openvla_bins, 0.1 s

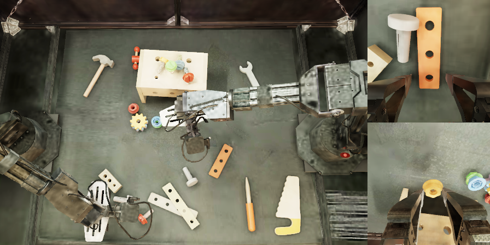R 7 -15 910, -3 15 99, -98 21 -6, 30. L -235 258 881, 0 29 96, -2 96 -29, 50. Camera 932, 0 -30 -95

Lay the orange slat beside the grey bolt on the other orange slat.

117 128 128 128 127 123 0 128 128 128 128 128 128 228
